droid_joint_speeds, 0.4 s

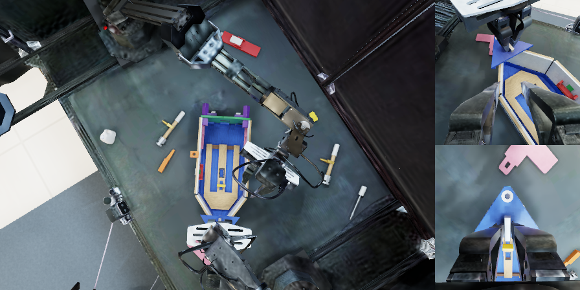R joints 15 -7 33 -1 62 -129, -78 -183 110, 1 0 -100, -82 57 0, 8. L joints 22 53 -50 -59 87 89, 36 -137 169, -79 -32 -52, -39 92 3, 24. Camera -4 -55 863, 5 8 -100, 85 -52 0

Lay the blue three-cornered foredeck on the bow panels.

[-0.03, 0.04, -0.01, 0.00, -0.02, -0.03, 1.00, 0.00, 0.00, 0.00, 0.00, 0.00, 0.00, 0.63]
